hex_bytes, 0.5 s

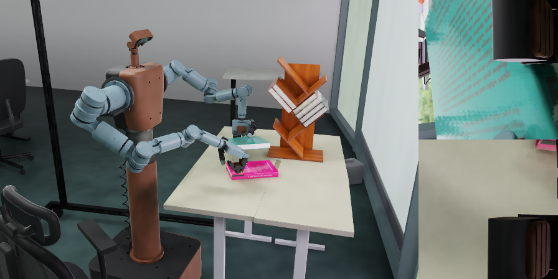R 95 769 1731, -42 90 4, -89 -42 17, 45, tips -75 -72 110, -81 -126 117, -59 -139 115, -14 -82 63, 5 -92 54. L 221 778 2110, 5 2 -100, -36 93 0, 20, tips -65 85 94, -74 119 110, -51 129 109, -12 83 62, 8 92 53. Camera 856, 0 34 94, 100 0 0

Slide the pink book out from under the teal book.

6D87B080C827808806AC88008008008008008008008008008007FB80C800800800800800800800800800E9D800800800800800800800800800800800800800800800
